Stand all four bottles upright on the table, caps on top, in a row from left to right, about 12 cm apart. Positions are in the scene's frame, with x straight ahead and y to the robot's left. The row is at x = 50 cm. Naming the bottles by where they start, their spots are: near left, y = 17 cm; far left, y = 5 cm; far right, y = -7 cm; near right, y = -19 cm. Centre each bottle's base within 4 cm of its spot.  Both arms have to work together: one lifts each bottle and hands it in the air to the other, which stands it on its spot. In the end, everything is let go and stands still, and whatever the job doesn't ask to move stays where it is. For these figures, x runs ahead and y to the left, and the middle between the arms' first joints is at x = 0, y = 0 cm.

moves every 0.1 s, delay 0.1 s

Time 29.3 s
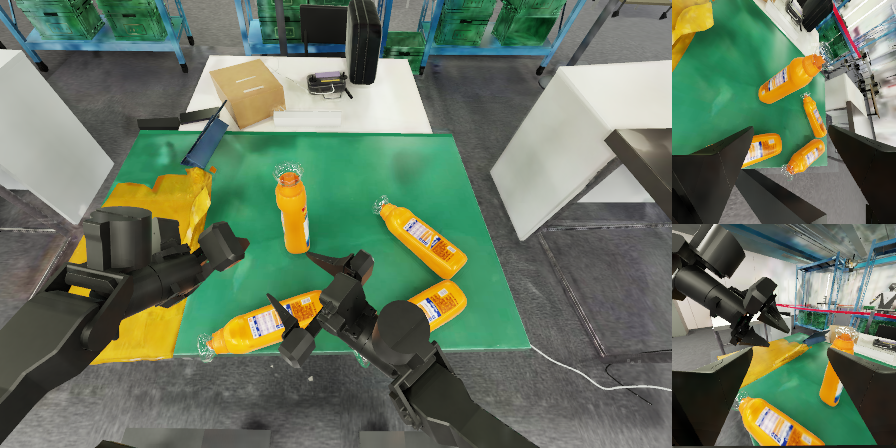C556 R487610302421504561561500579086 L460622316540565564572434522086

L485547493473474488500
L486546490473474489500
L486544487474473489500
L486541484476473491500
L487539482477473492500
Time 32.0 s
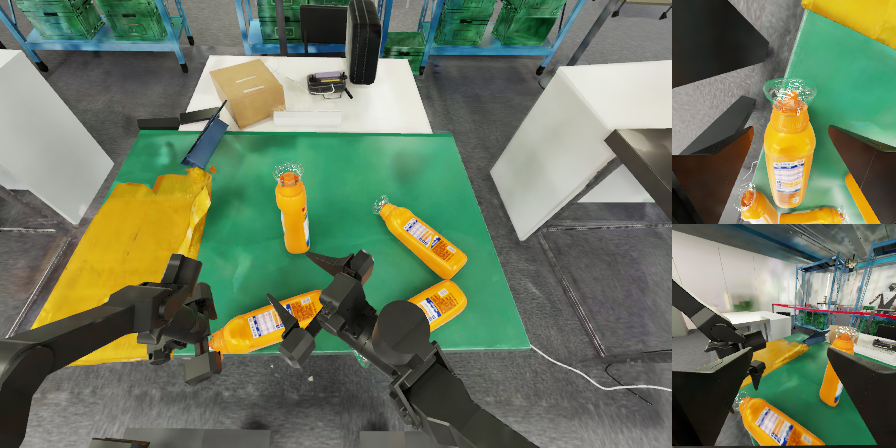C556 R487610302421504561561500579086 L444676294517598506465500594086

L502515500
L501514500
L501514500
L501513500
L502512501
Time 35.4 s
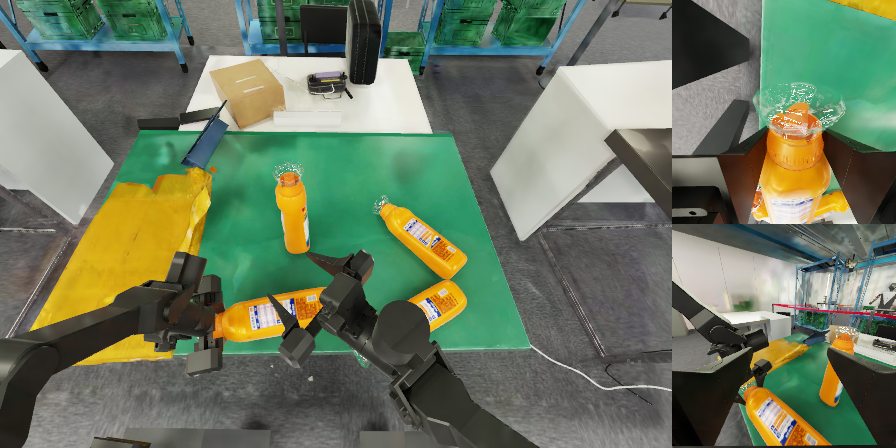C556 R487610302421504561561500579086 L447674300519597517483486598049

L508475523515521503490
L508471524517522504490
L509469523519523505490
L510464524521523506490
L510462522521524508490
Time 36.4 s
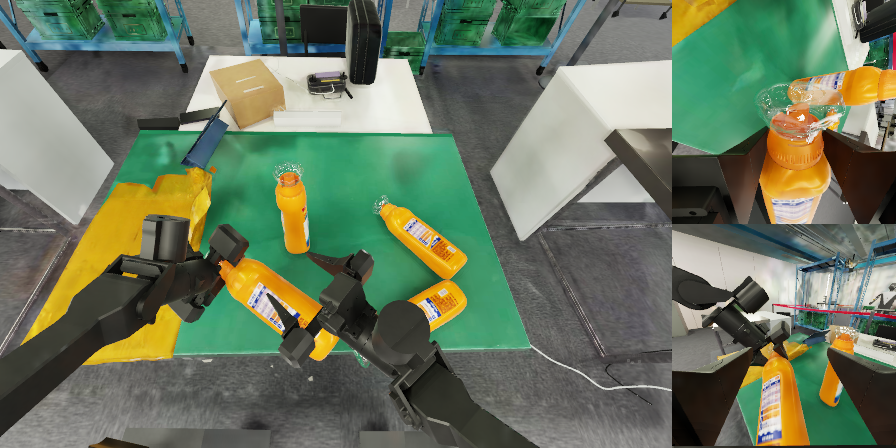C556 R487610302421504561561500579086 L457640321531575558560437550049

L510450509525520515490
L510449506525519515490
L508449503526518516490
L508449500525517516490
L507452498524515516490
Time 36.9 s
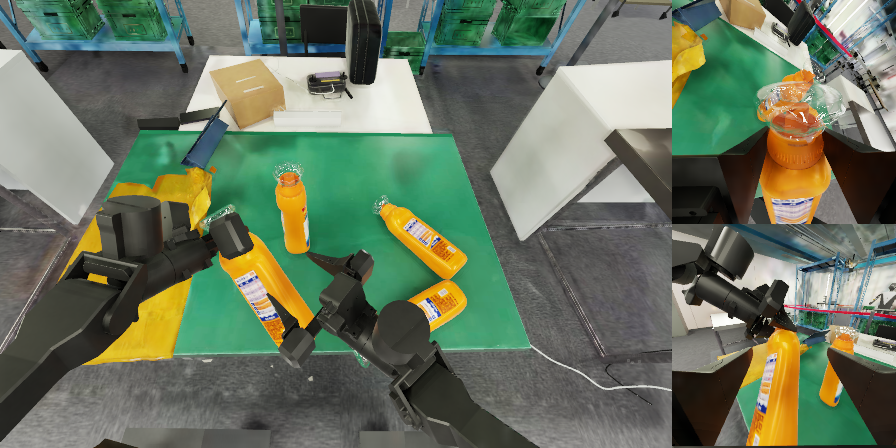C556 R487610302421504561561500579086 L461616325539554575583445496049

L507453496524513515490
L506456494523511515490
L505458492522509514490
L503462491520508513490
L503466491517506512490
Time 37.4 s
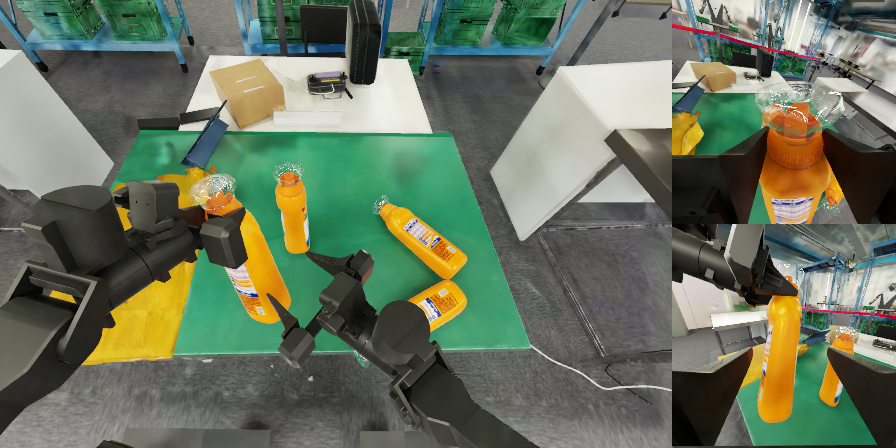C556 R487610302421504561561500579086 L464594323545533583589475461049

L502470491515505510490
L502475492513504509490
L501480494511503507490
L501485495508502505490
L500491497505501503490
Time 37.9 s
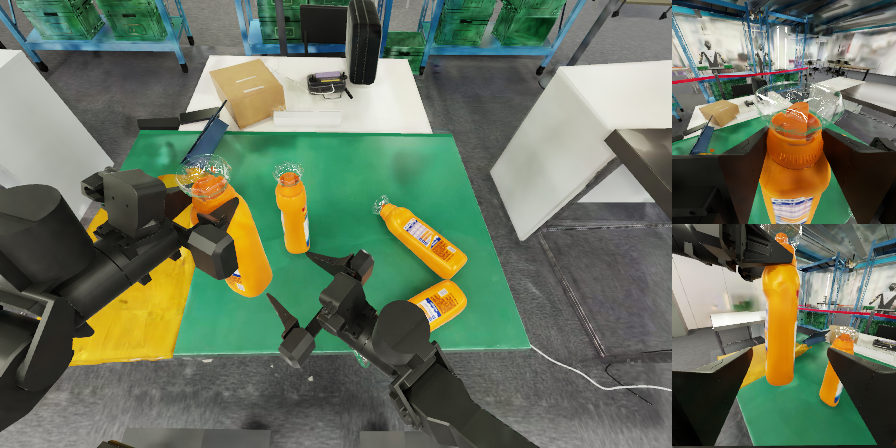C556 R487610302421504561561500579086 L465582319549520585587499451049

L500496499
hold
hold
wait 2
R495498503500499500500
R482494511500497501500
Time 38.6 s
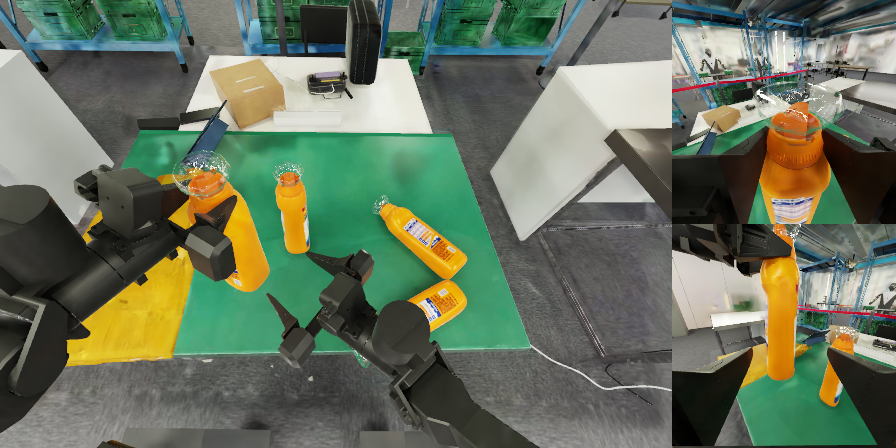C556 R487610303421504561561500579086 L465580319549518585587502450049

R465493519500494500500
R453495525501493500500
R450500527501492500500
R455506523500493500500
R470506514500495500500
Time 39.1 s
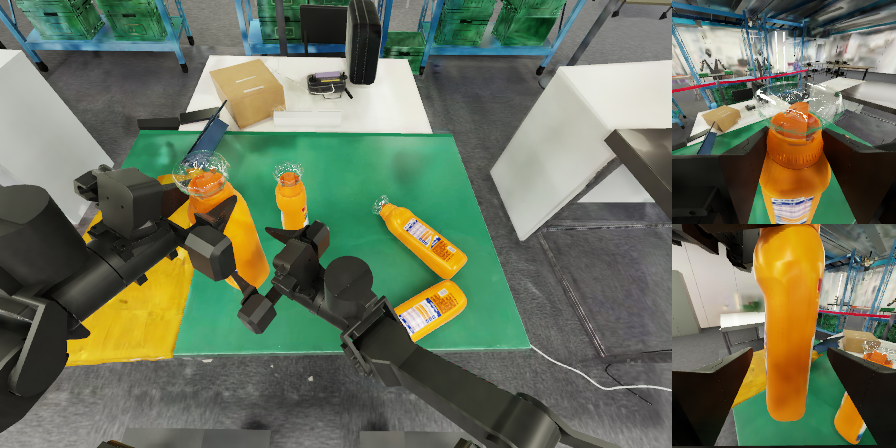C556 R468609314415503553553500585086 L465580319549518585587502450049

R487504505
R498501502
R500500500
hold
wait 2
R499501500500500500460
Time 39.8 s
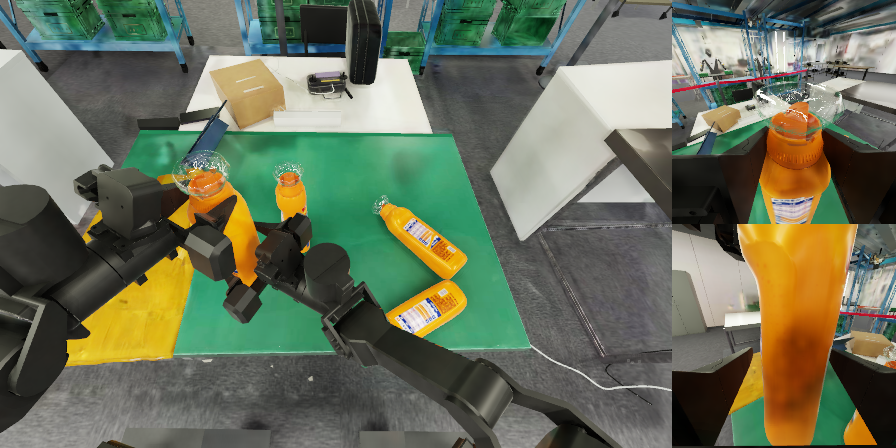C556 R463611316414503550550500586086 L465580319549518585587502450049

R500500501500501500460
R500500500500500500460
R500500500500500500460
R500500500500500500460
R500499500500500500460
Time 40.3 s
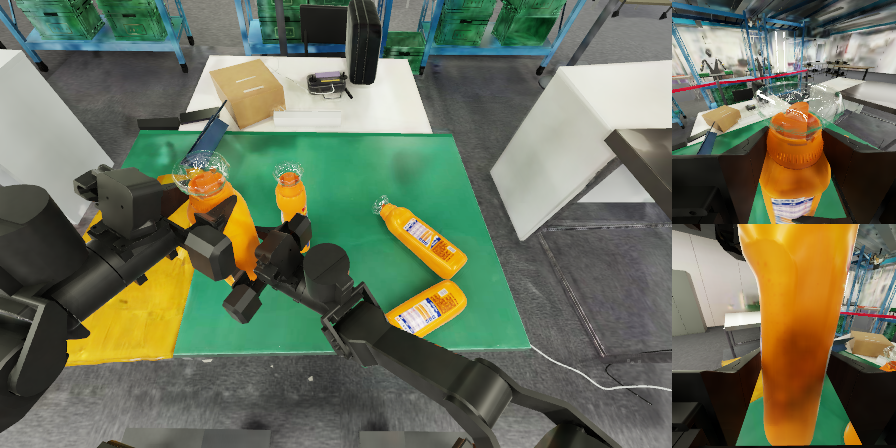C556 R463611316414503550550500586060 L465580319549518585587502450049

L500501500500500500538
L500500499500500500538
L499500500500500500534
L500500500500500500513
hold
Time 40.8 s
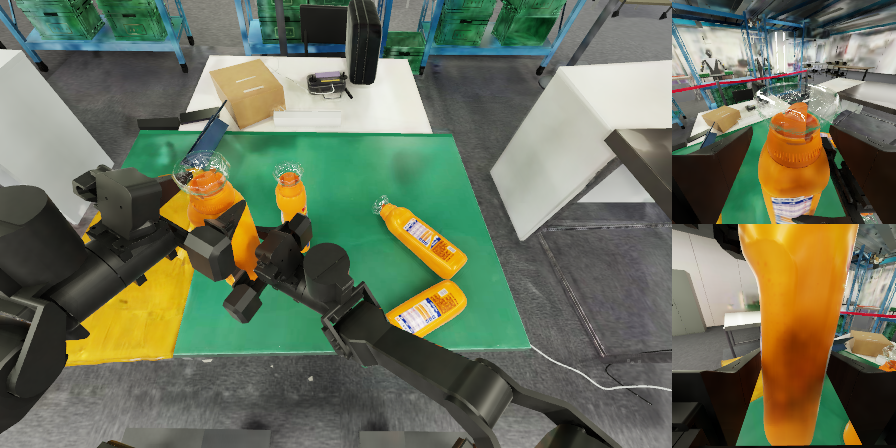C556 R463611316414504550550500586060 L465580318549518585587502450087

hold
hold
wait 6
L495498489
L484494466
L478493447
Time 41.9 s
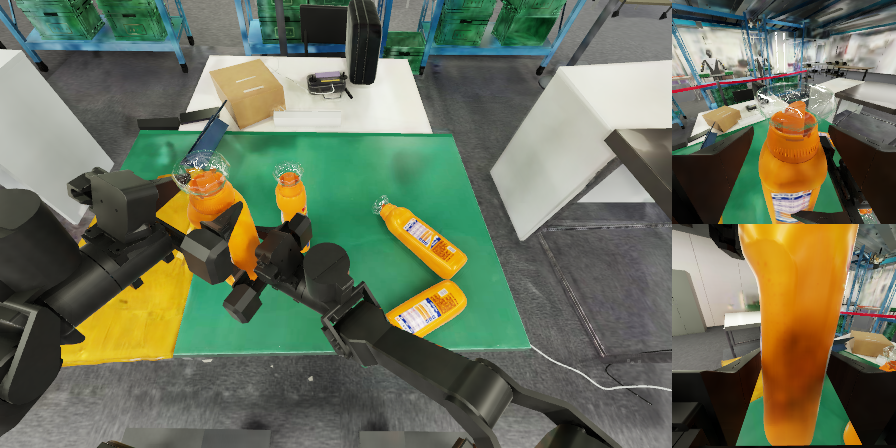C556 R463611316414504550550500586060 L464579315549518586587502450086

L484497453
L493500476
L498501494
hold
hold
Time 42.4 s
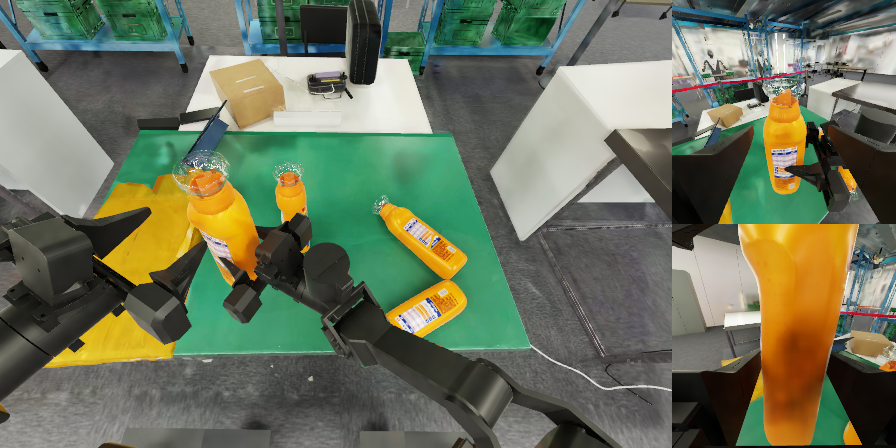C556 R463611316414504550550500586060 L458577301549517585587502450086

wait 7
R499502503500501500490
R495504511500504500490
R490508522500508500490
R486514533499511500490
R484520541499513500490
R483526544499515501490
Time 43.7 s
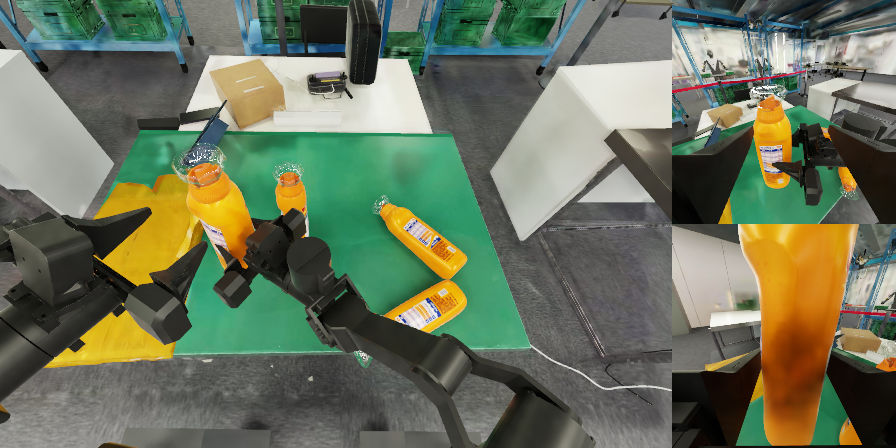C556 R459616326420505559559500580060 L458577301549517585587502450086

R484533546500517501490
R485539545500518501490
R488545541499518500490
R492547536499518500490
R495548530499517501490
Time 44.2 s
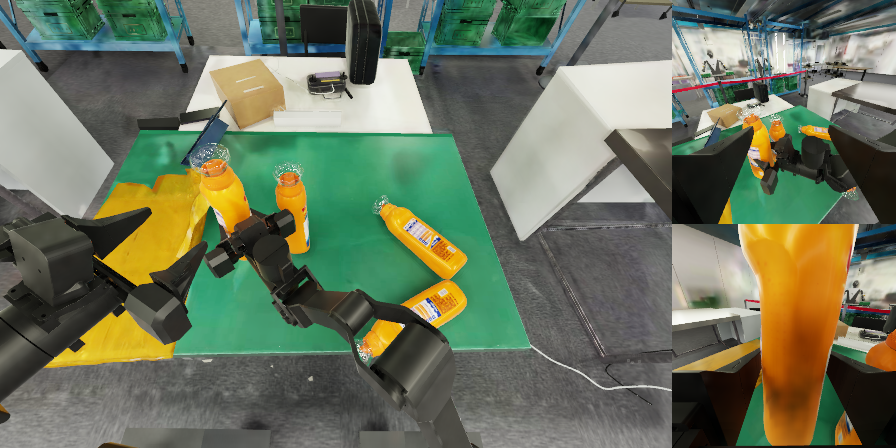C556 R452636347440506580580499560060 L458577301549517585587502450086

R498544523500515501490
R500538517500512501490
R501530511500509500490
R501517507500506500490
R501507503
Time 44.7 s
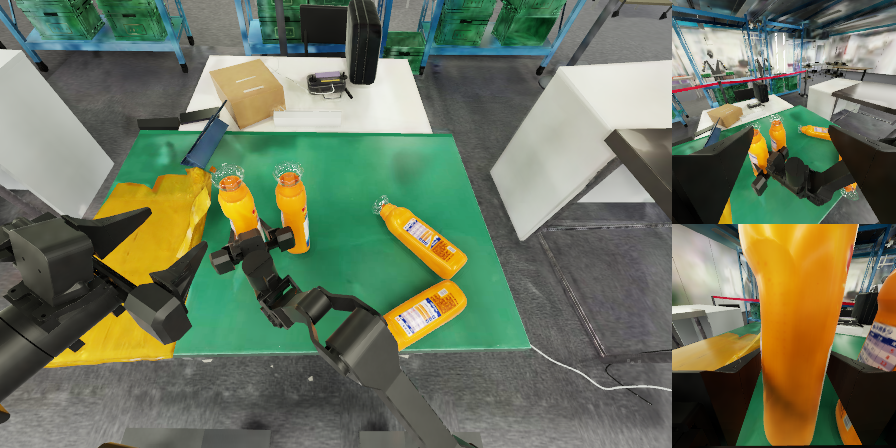C556 R453656356459506591591499541060 L458577301549517585587502450086

hold
hold
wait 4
R500505500
R500511501
R500511501
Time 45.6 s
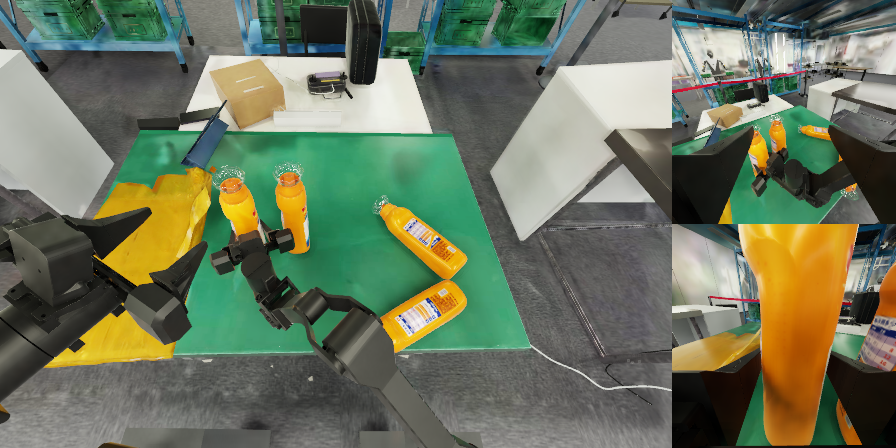C556 R452658356460505592592499540060 L458577301549517585587502450086

R499508500
R500507500
R500507500
R500504500500500501528
R500502500500500501528
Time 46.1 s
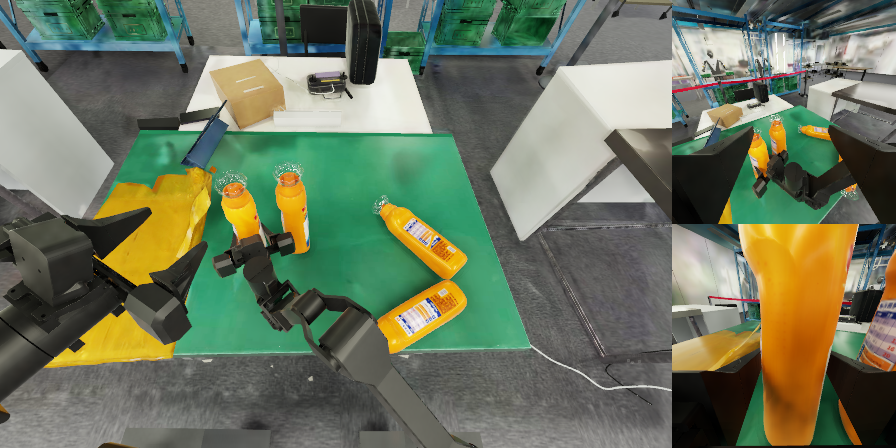C556 R453661357460505592592499540061 L458577301549517585587502450086

R500502500500500500525
hold
hold
hold
hold
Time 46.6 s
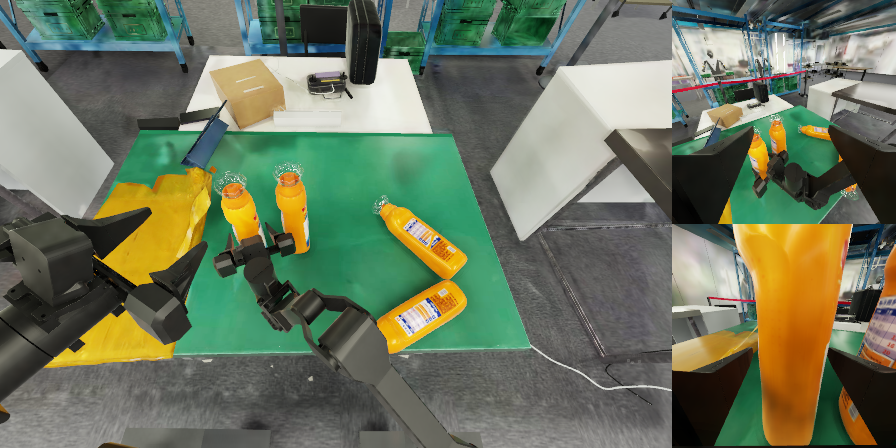C556 R453662357461505592592500539086 L458577301549517585587502450086

hold
R502500494499499500500
R505499489
R507498487500499500500
R507498487500498500500
R506499487
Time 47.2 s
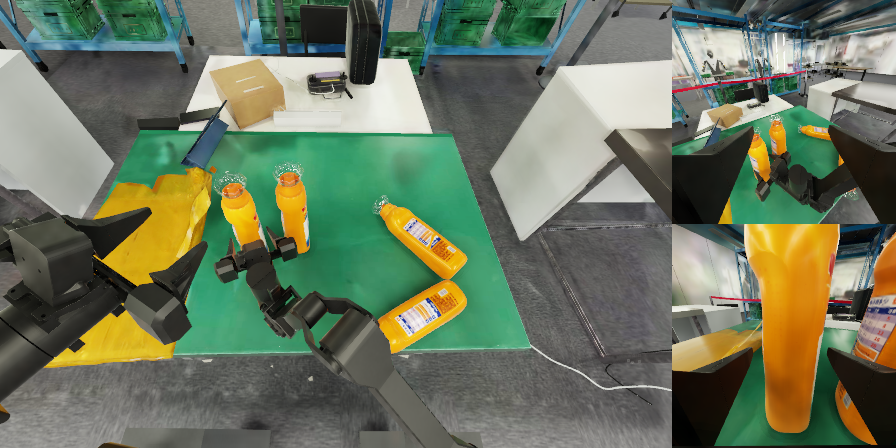C556 R454661353459505591591500541086 L458577301549517585587502450086

R505499489
R505495490500499500500
R505493490
R505490490
R505490490500499500500
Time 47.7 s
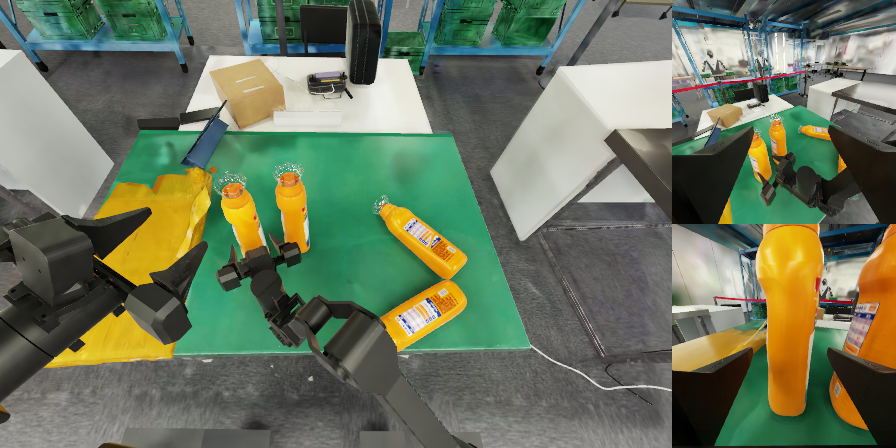C556 R457659347457505590590500543086 L458577301549517585587502450086

R505490490
R505490490
R505490489500499499500
R504493492
R502497497
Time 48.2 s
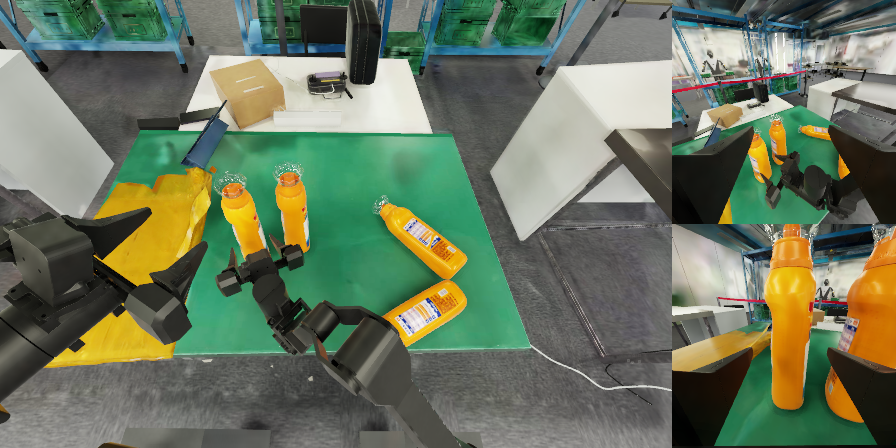C556 R459653342456505590590500544086 L458577301549517585587502450086

hold
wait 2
R502499500
R506495499498500498500
R510490498496501495500
R516486497494502492500
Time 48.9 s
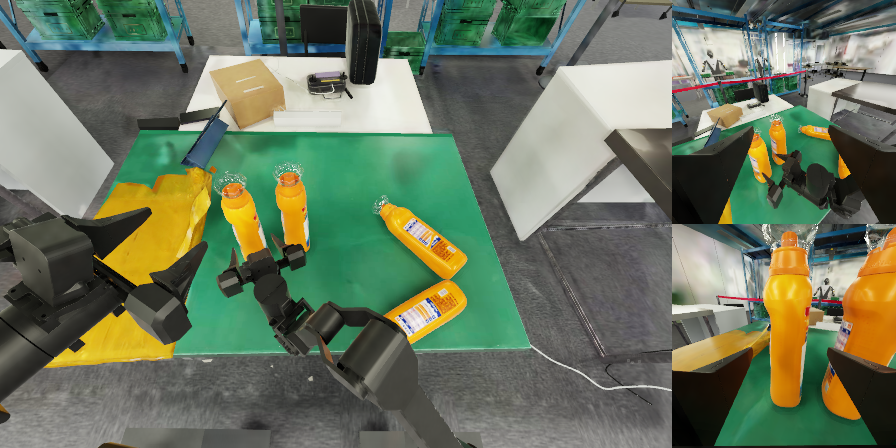C556 R460652342456508590590499544086 L458577301549517585587502450086

R522485493492502490500
R529486489491502489500
R533487485491502489500
R537489482491503489500
R537492480490503489500
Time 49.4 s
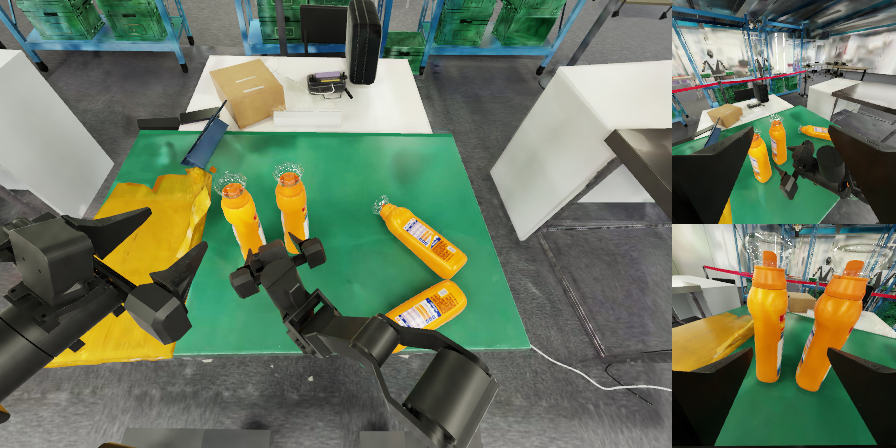C556 R473644336462528588590490542086 L458577301549517585587502450086

R536495479491502490500
R532498480492502492500
R526500484494501493500
R516501490497501496500
R506500495
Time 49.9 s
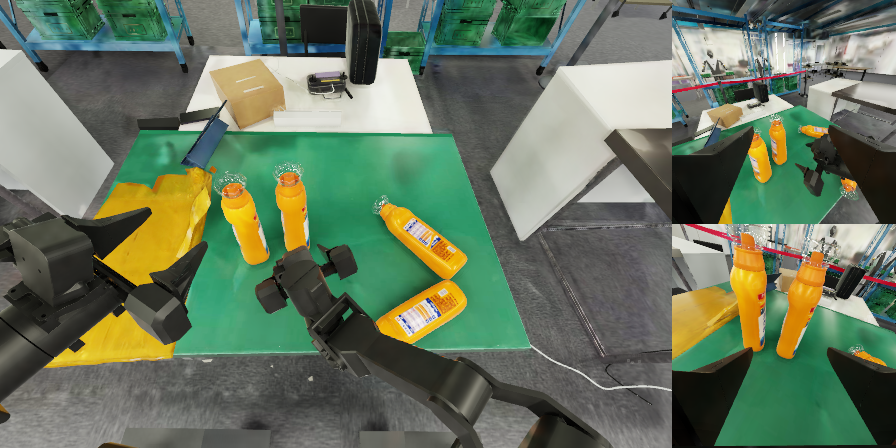C556 R488641327470544585590483540086 L458577301549517585587502450086

hold
hold
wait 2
R500501502499500499500
R502502510499500497500
R504503521498501493500
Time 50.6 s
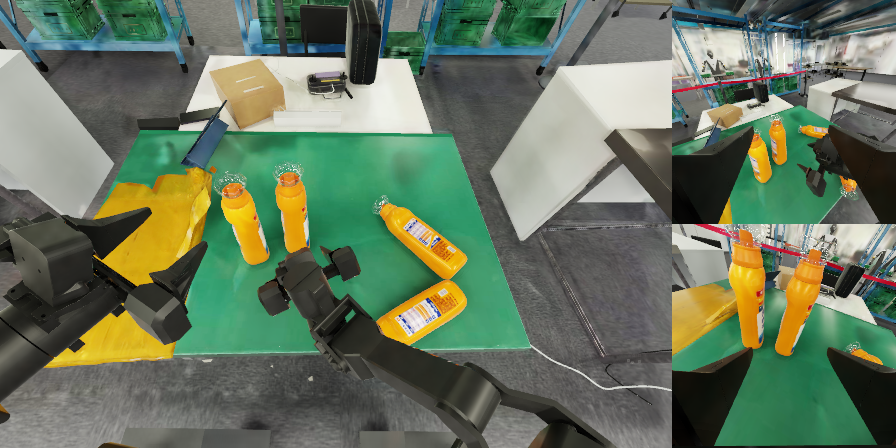C556 R489641327471545585590481540086 L458577301549517585587502450086

R507506531497501490500
R511507539496501487500
R516509545495501486500
R523512550493501484500
R530514553492501484500
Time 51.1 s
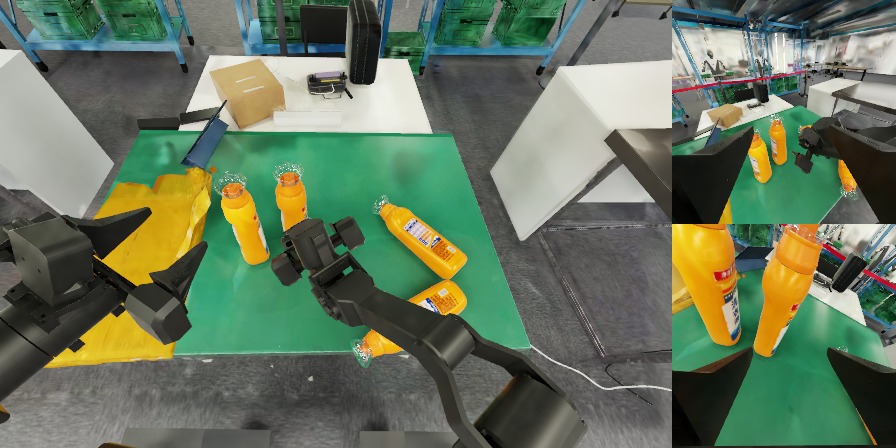C556 R496645344483556581585467541086 L458577301549517585587502450086

R537517553490501484500
R542518551489500485500
R548518548488500486500
R552519543488499487500
R553519536488499489500
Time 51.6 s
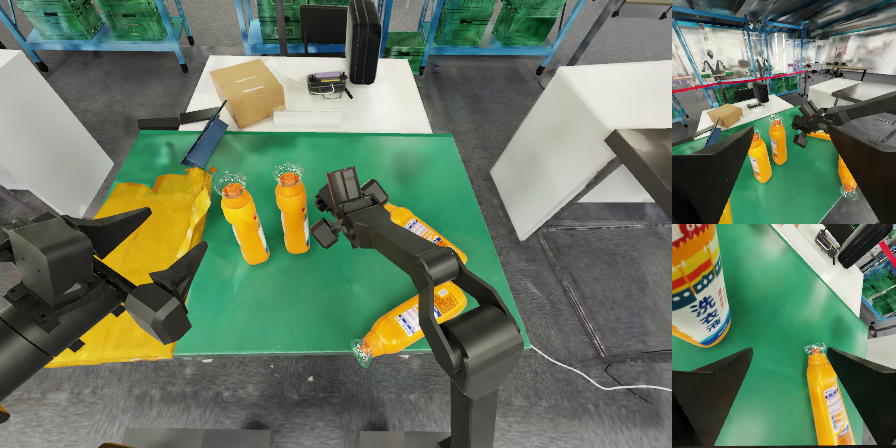C556 R517654369499573568576456548086 L458577301549517585587502450086

R553519530489499491500
R551519523489499493500
R545516517490498495500
R537512512492498496500
R528509508494499497500
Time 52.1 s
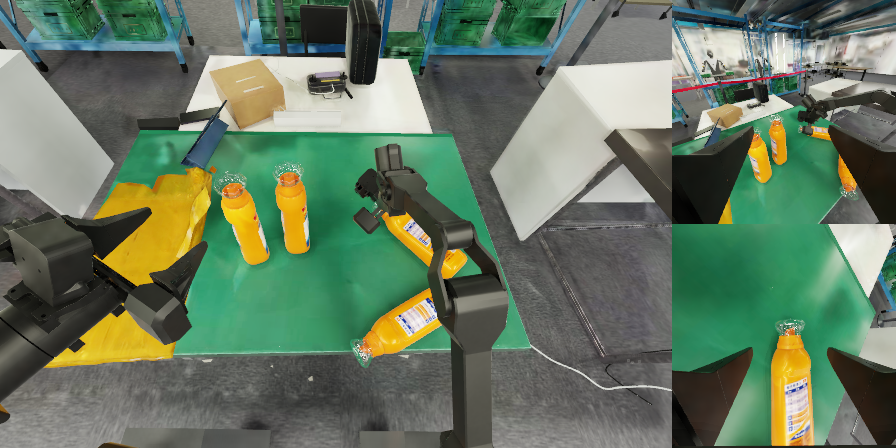C556 R543664380508585552569457558086 L458577301549517585587502450086

R516506504497499499500
R505503501
hold
hold
hold
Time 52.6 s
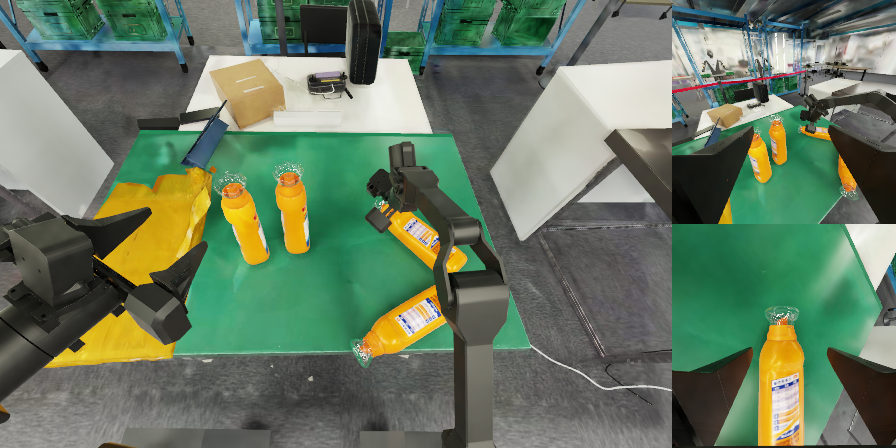C556 R549666381508587549568459561086 L458577301549517585587502450086

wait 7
R501506503499500500489
R500510505500500500489
R501513507
R501514506
R502514506
R501513506
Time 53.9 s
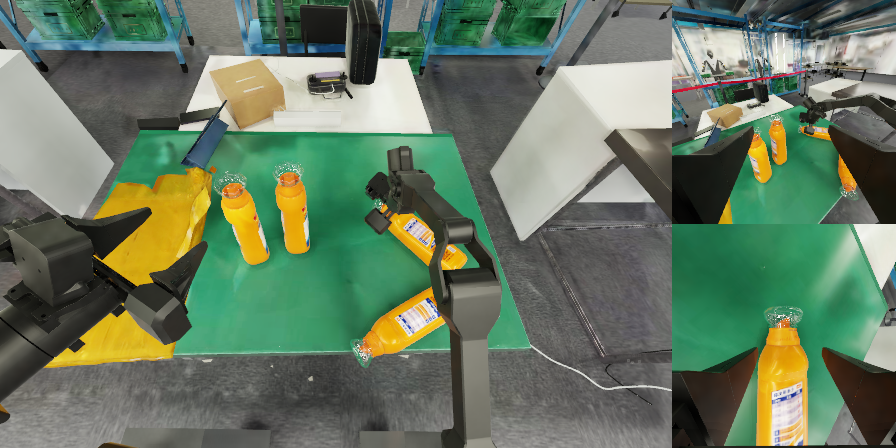C556 R549671383509587549568459561074 L458577301549517585587502450086

R500514506
R501514506
R501513507
R501510505
R501510505
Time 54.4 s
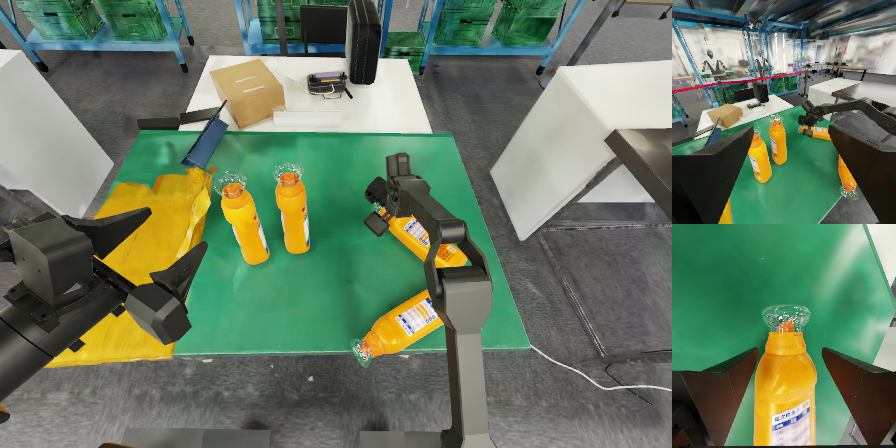C556 R549678386509587549568459561074 L458577301549517585587502450086

R501511505
R500512505
R500511505
R501508505
R500509503
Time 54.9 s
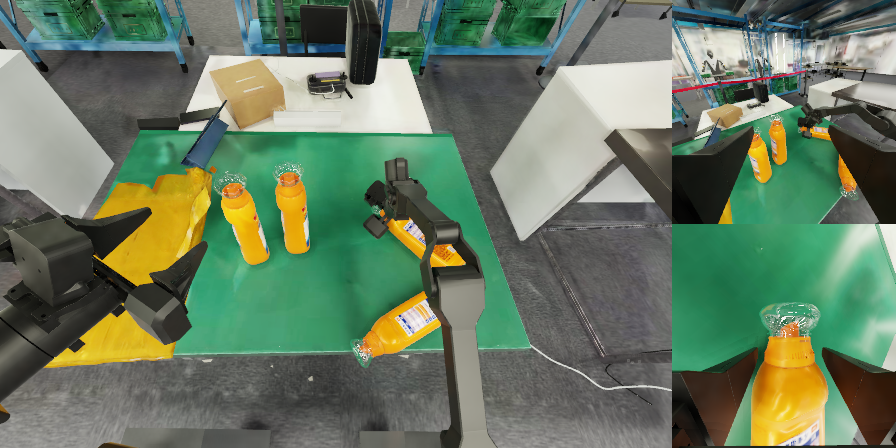C556 R550684388508587549568459561074 L458577301549517585587502450086

R500505502
R500502501500500500460
R500500501500500500460
R500499501500500500460
R499499501500500500460
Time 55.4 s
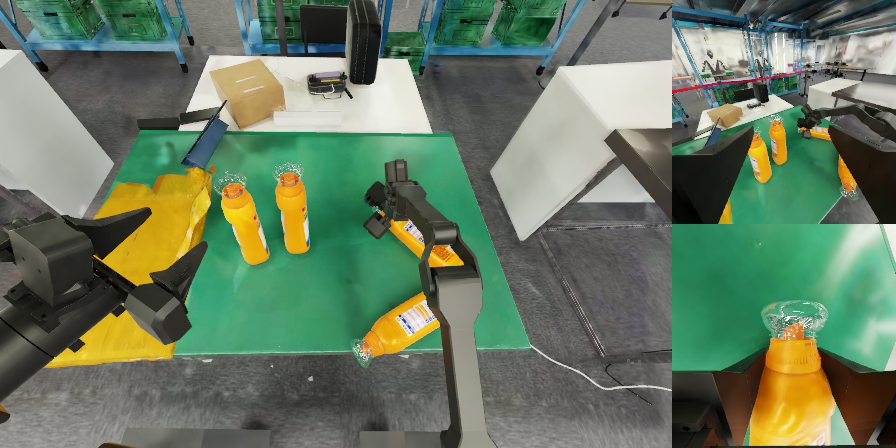C556 R550686389509587549568459561052 L458577301549517585587502450086

R500500500500500500460
R500500500500500500460
R500494500
R500488500
R500484500
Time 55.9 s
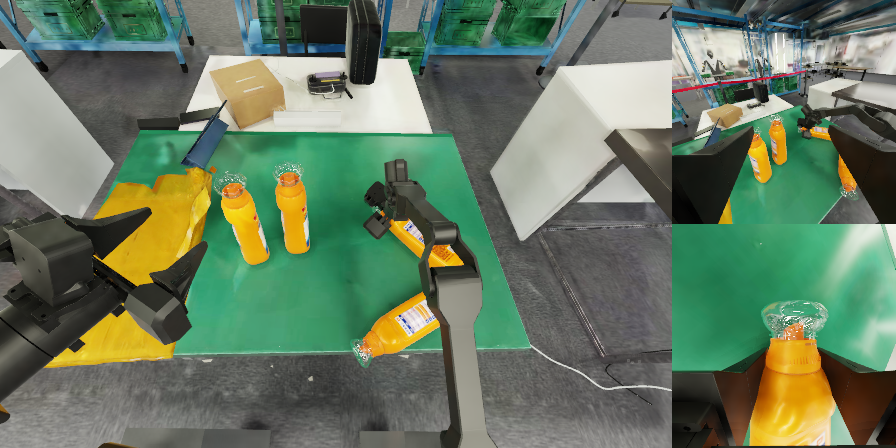C556 R550685389508587548568460561051 L458577301549517585587502450086

R500484500
R500484500
R500489500
R500495500
hold
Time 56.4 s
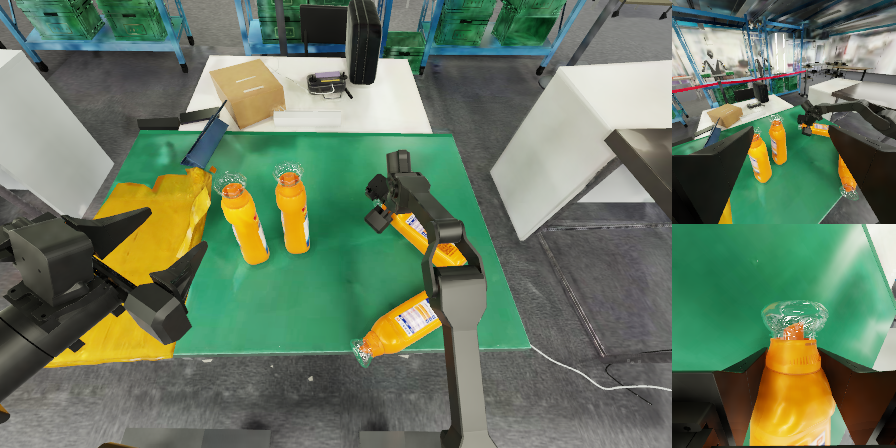C556 R550678389508587549568460561051 L458577301549517585587502450086

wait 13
R499498500
R495490502503500501490
R489481503507501502490
R483469503511501504490
R477460502513501506490
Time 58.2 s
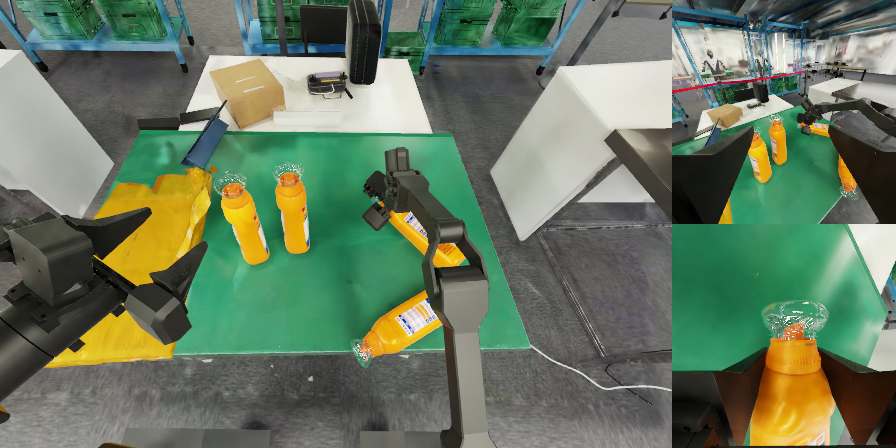C556 R547673390507584554569457558051 L458577301549517585587502450086

R472452500515501508490
R470445495517501510490
R467439490519500512490
R466435484520500514490
R466431476521499515490
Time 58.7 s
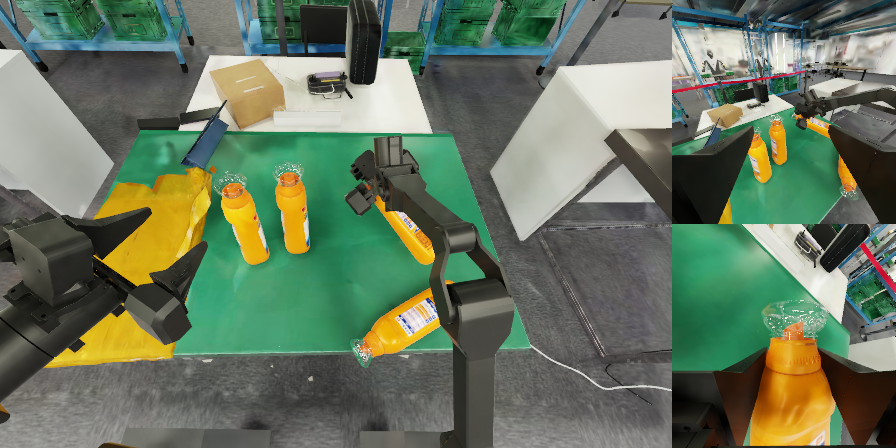C556 R533647389497565576577453543051 L458577301549517585587502450086

R467431468521499517490
R469431461522498518490
R473435454521497519490
R477437448520495520490
R482442443519494520490
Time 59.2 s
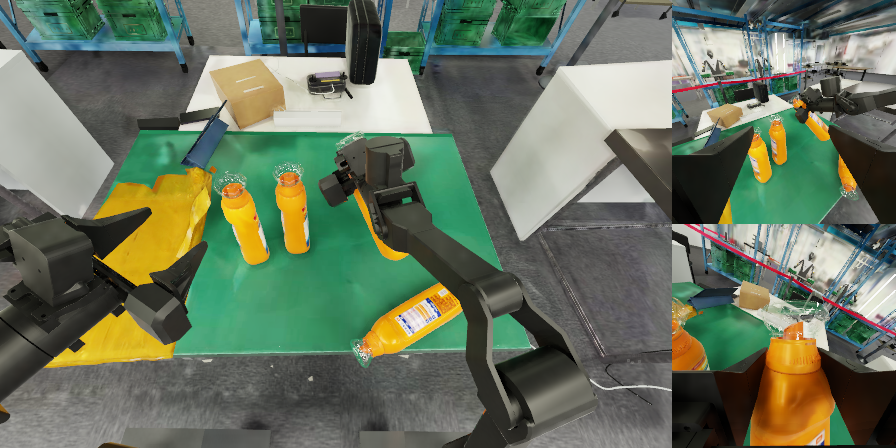C556 R516612372481529594589464529051 L458577301549517585587502450086

R486448441518493521490
R491455440517493520490
R496462442515493519490
R499468444514492517490
R502474449512493515490
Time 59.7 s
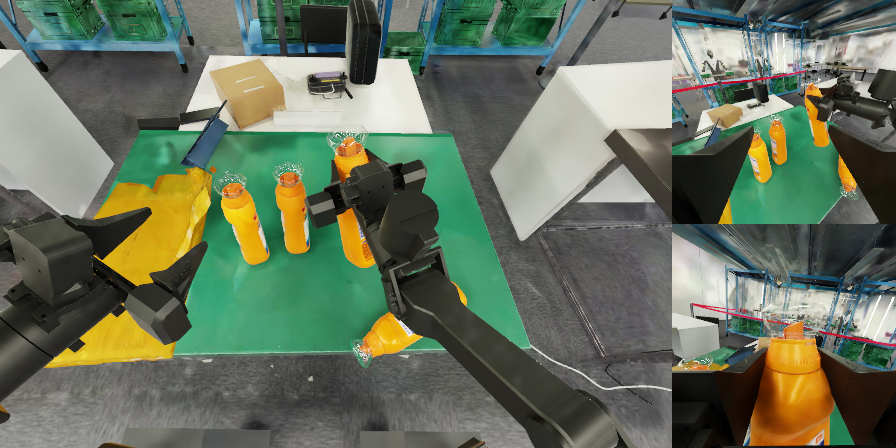C556 R510588344467491594594486531051 L458577301549517585587502450086

R504480456510494513490
R504486465508494511490
R504491474506495508490
R502494484503497505490
R500498493
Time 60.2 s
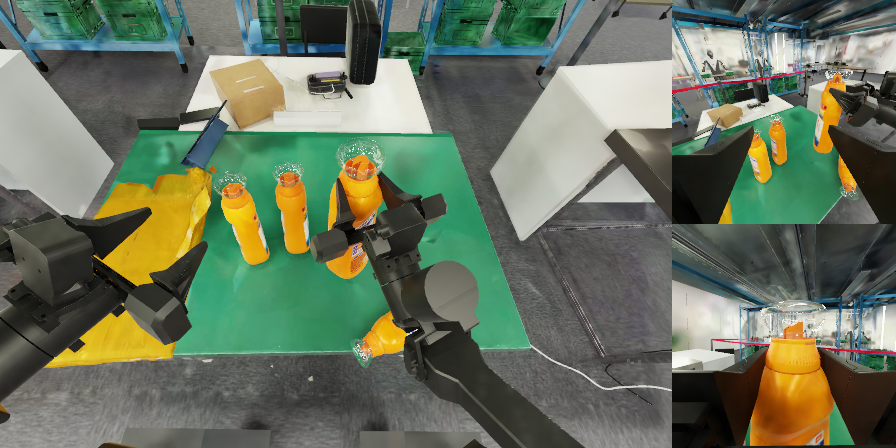C556 R512579326463470588592499538051 L458577301549517585587502450086

hold
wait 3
L501501502
L503503505
L506507510
L509511515500501500500
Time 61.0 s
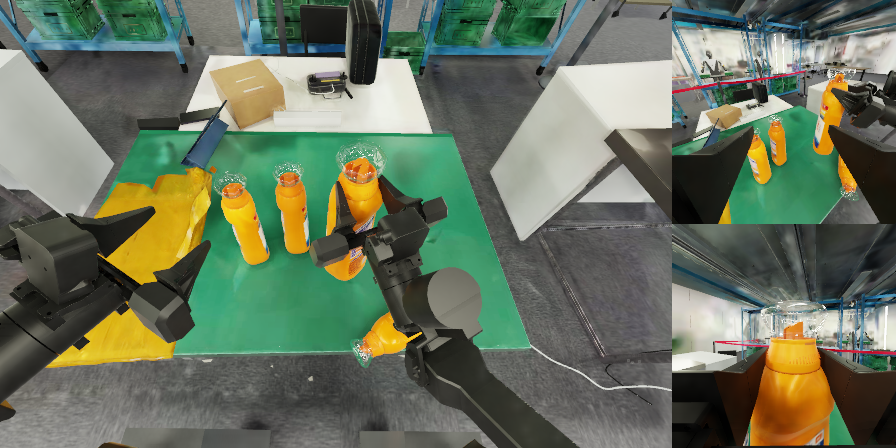C556 R511579325462469587592500539051 L459578302550517585586502449086

L513513518501503500500
L516517521501503500500
L519521521501503499500
L523525520501503499500
L525527519502503499500
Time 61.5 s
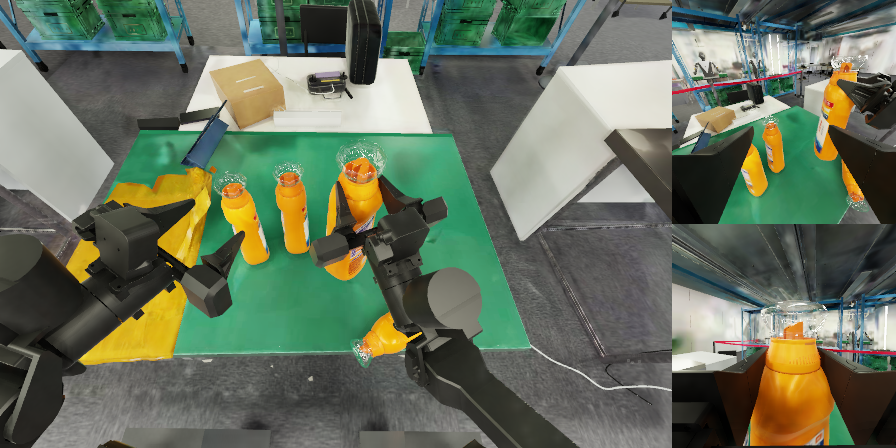C556 R511579325462469587592500539051 L467586311553516583584503446086

L527531516502504499500
L528532511502504499500
L528533506501504499500
L528534502501504499500
L526534498502504498500
